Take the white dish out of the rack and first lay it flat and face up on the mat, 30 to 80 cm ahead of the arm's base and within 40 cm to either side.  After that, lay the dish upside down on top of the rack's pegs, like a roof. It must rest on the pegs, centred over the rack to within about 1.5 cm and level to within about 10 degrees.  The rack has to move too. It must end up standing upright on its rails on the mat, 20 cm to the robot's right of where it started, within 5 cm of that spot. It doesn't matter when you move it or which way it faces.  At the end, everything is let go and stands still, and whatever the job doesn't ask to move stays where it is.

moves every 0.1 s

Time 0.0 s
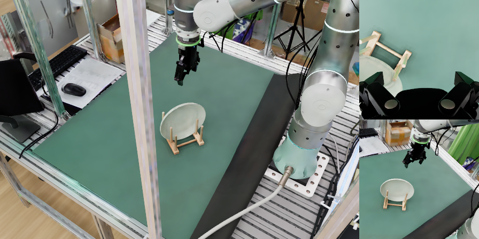C548 R512735511501600500444501417093e606586452

R500495497502498500460
R500490495503497499460
R499481484507493498460
R498474478510489498466
R497471464515482497482
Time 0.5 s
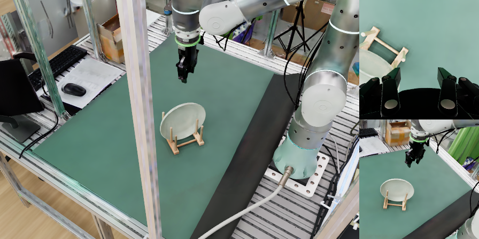C548 R512726507504599513454514412046e613585449

R499473458519479495487
R500483448521475494500
R501491445523473493500
R504501442525472492500
R503506440526471491500
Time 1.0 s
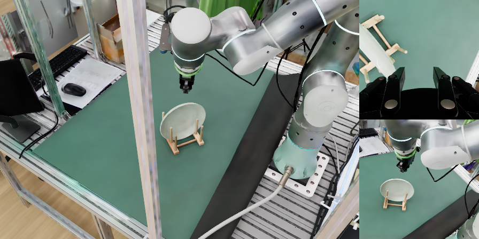C548 R510718486501584554493554416039e622585446

R504516445524472491500
R503525452521475492500
R505530468516482492500
R505531478511487493500
R503522491506493496500
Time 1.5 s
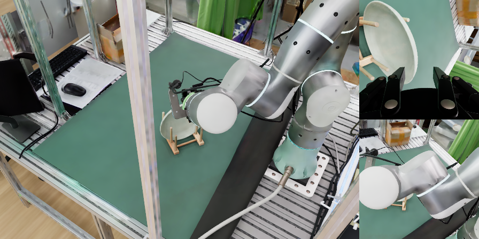C548 R510727470487565575523575438039e609585447

R503515498503496497500
R501507501
R501503500
hold
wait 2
R498504504
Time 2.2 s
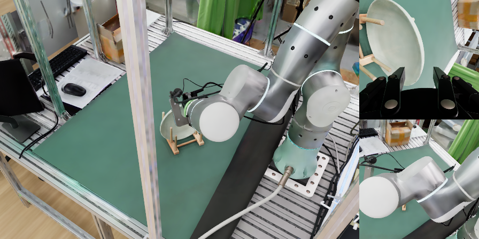C548 R510729469486564576526576440039e605585447

R496508509
R495514516
R495518522
R498517521
R500515519
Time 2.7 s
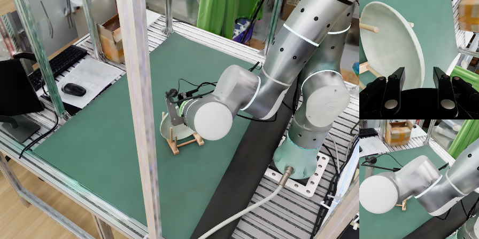C548 R506735476485564576526576441039e600586448

R500510512
R501507509
R501504505
R501502503
R501501502
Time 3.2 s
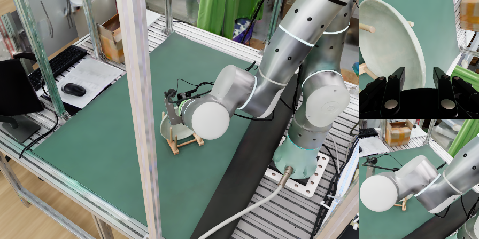C548 R506737478486564576526576441039e597586448

hold
hold
R501500501499500500460
R501500501499500500460
R500499502500500500462
R500500500500500500479
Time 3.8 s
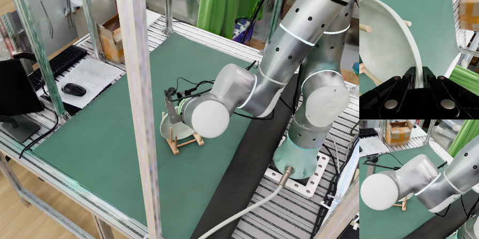C548 R506737479486564576526576441007e598586448

R501502498499500499492
R501502498499500499492
R501502498499500500492
R501502498
R501502498
R501502498
R501502498
R502502497501500500493
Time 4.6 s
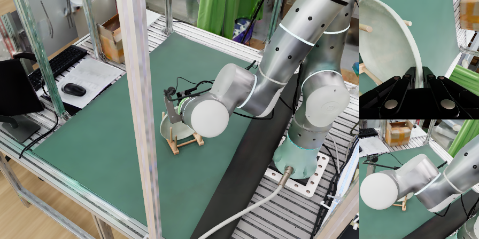C548 R506737479487564576525576440007e598586448

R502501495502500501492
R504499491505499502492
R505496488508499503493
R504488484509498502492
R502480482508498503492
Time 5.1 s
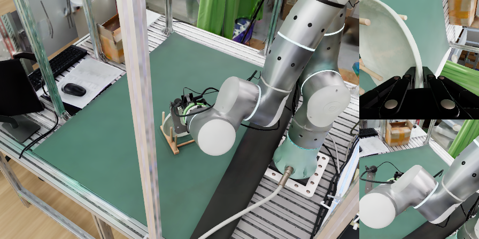C548 R509733476485554583522584449007e594587446

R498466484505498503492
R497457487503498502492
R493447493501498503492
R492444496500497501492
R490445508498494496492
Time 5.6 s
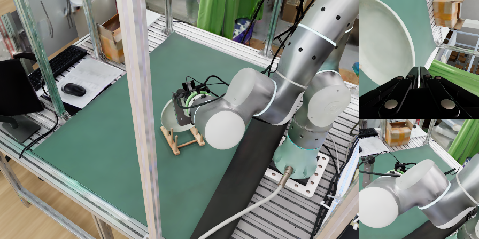C548 R509713474483551584529584454000e608585447

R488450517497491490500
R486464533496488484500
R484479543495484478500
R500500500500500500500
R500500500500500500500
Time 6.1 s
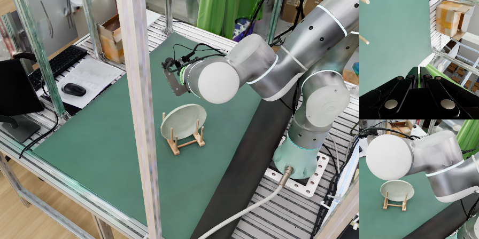C548 R504703482481559578554573458000e626586447

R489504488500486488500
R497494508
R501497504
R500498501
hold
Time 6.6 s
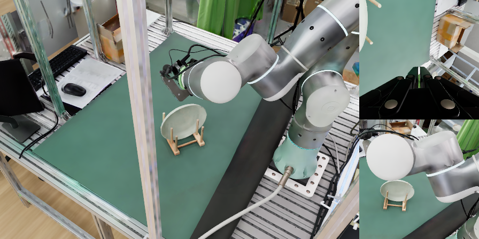C548 R502703482480561577560570461000e627586447

hold
hold
R503505496499502502540
R505510492499504504540
R511522482498508507539
R514532472497510510525
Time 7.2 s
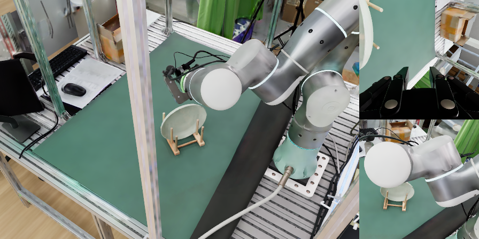C548 R506708478482561578546575452034e623585447

R515537467498510510511
R517538466498511510500
R513538474498508507500
R506535481498505505500
R501531498499503502500
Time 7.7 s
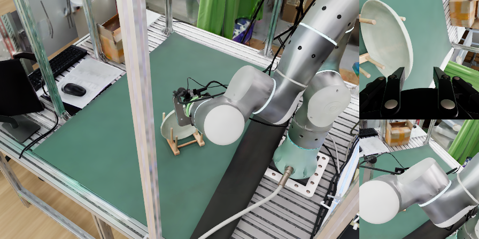C548 R511724468485561578523579443040e607585447

R497527510
R496524519
R497522523
R498519521
R499516518
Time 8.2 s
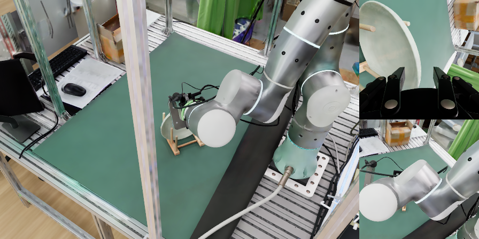C548 R507734475485561578523579443040e598586447

R500510512
R501507507
R500504503
R500502501
hold
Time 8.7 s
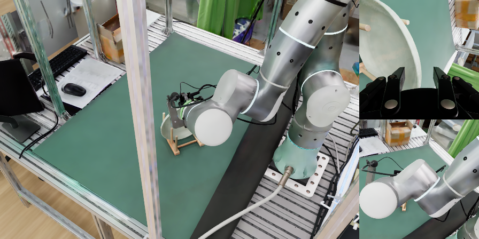C548 R507736478486561578524579443040e596587447

hold
hold
R501503497499499500460
R501504495499499500460
R501502498500499500461
R500501498500499500479
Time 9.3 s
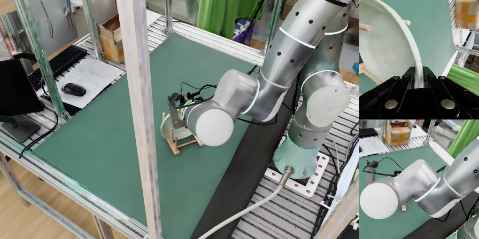C548 R507736477485561578524579443008e596586447

R501503497499499499491
R501503497499500499491
R501502497499500500491
R501502497
R501503497
R500503497
R500502497
R501502497
R501502497
R500502497
R500503497
R501502497
R501502497
R501502496501500500491
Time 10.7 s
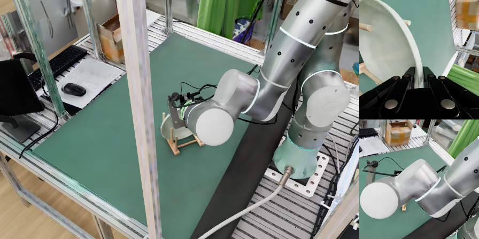C548 R507737477485561578524579443008e596586447

R501501495502500501491
R502499492504499501491
R503496491505499502491
R503488488506498502491
R502481486506498502491
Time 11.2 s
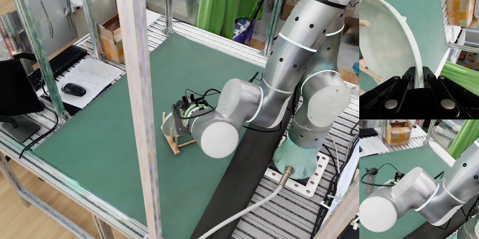C548 R510733476484553583521584450008e594587446

R499471487504498502491
R497464489503499502492
R495458493501499503492
R494457493
R493454499499497500492
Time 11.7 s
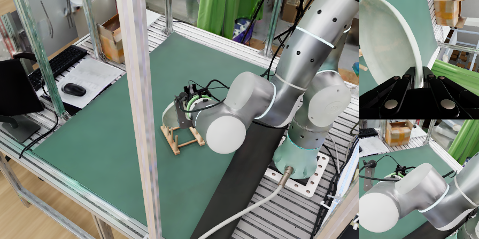C548 R510717473483551585523585454008e606585446

R492453505499496497492
R490458515498492491492
R487464523496489486492
R486479539495486481492
R485492548495483476492
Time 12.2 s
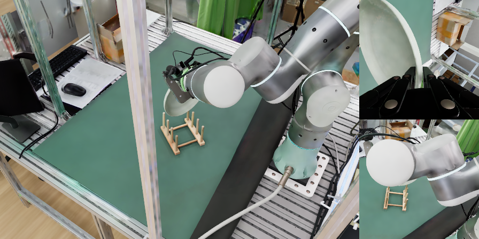C548 R503703482479561576560569461008e626586447

R488510555495483473492
R488524556495484471492e479497495
R488531554495484472492
R486533549494484473492
R484534548495483472492
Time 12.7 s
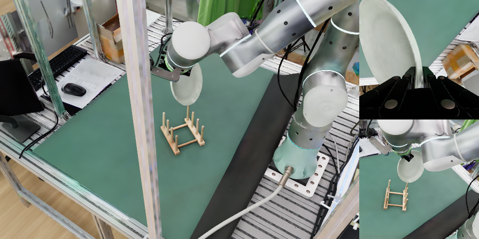C548 R496716505490576564597522489008e615585448

R482535550495483471492
R481537550494482470492
R479536550495482471492
R479536547496483473492
R479537542496485475492
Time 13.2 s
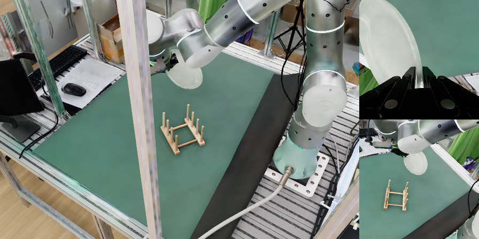C548 R489734528512581557591468526008e583592457

R480543539496485477492
R480548537496486478492
R485552533497487480492
R485553530498489482492
R489552524498490485492
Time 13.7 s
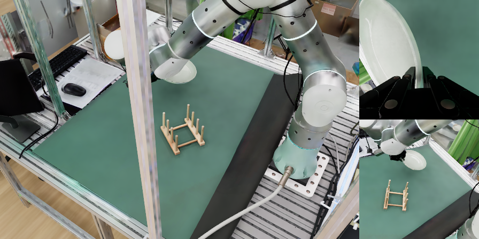C548 R482758544527578557563441550008e555609467

R489552521498492487492
R493545514499495492492
R495538509500498496492
R498526504
R498517502
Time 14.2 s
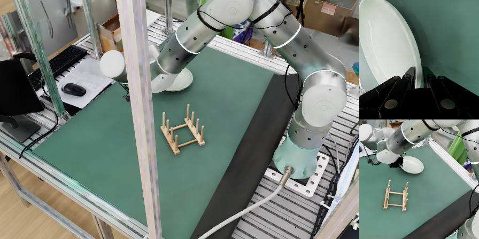C548 R480776549532575557553436555008e543622471

R498509501
R498505501
R499503500
hold
hold
hold
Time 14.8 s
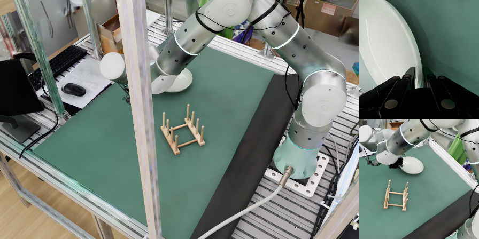C548 R480778549532575558553436555008e542624472

R500501500500500500519
R500500500500500500519
R500500500500500500519
R499500500500499500508
hold
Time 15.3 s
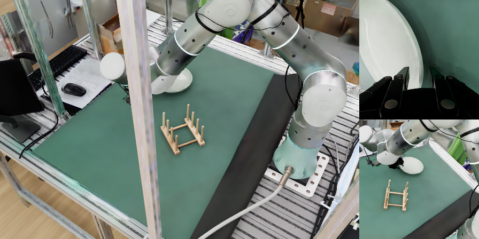C548 R480778549531575558553436555027e541624472

hold
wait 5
R498497497
R497493496
R493487491500501500500
R489481486
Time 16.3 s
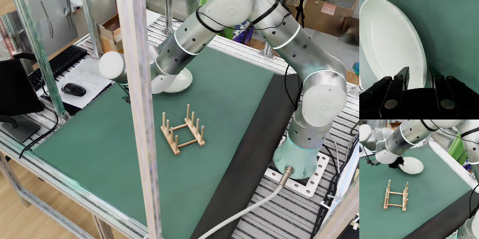C548 R480775548533575558553435554027e543622471

R489471478499506504500
R494463473498511507500
R503460470498517511500
R511461467498522513500
R521467463497527515500
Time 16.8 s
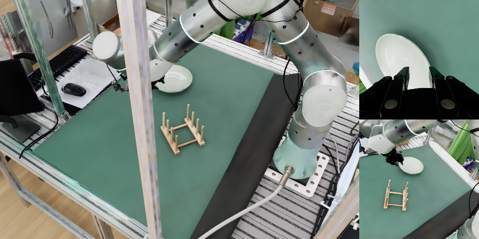C548 R483760533536582544577447535027e552612467

R527472461496532516500
R531476463496531515500
R530479464496530516500
R533480460496531516500
R538480459496533516500
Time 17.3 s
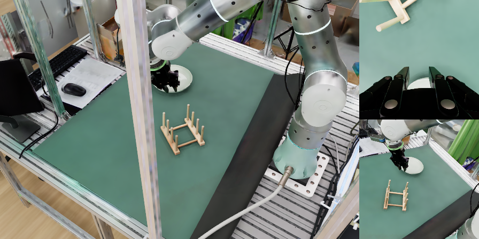C548 R497750512528594518595475483027e574597464

R537483460496531516500
R537487463496530515500
R539497462496530514500
R540504462497530514500
R536512469497523510500
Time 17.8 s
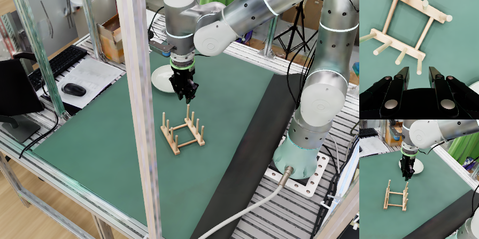C548 R510747493504600502575498434027e601586455

R532517476498515506500
R520516486499509503500
R514513492499503501500
R507507497
R504503499
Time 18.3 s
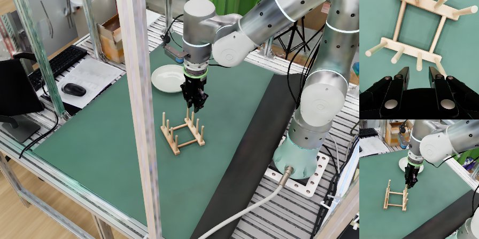C548 R517752488499600500567500426027e607586452

hold
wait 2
R499509500
R498517500
R502525498
R504528498
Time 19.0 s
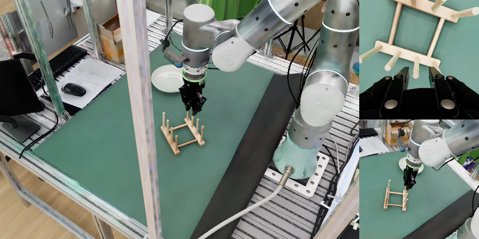C548 R515758488498600500567502425027e603586454

R505523498
R506517499
R503509500
R502504500
hold
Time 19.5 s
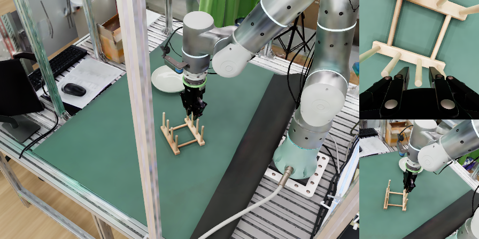C548 R517763488499600500567500425027e598587456

hold
hold
R500500500501500499473
R500500500501500499473
R500500499500500500474
R501500500500500500490
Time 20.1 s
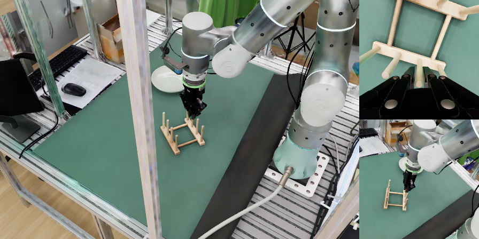C548 R517764488500600500567500425010e598587456

R500500500500500500490
R500500500500500500490
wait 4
R501497501
R501493502
R501489507500497500490
R499486511500493501490
